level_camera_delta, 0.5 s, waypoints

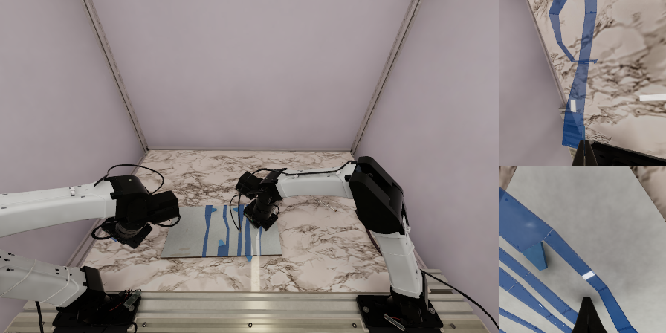R 32 623 413, -16 98 11, 74 19 -65, 0. L -355 522 318, -55 79 28, 73 61 -29, 1. Camera 647, 1 64 77, 100 -2 0

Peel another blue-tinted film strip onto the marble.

R511527492495500494500 L462526505500482521499
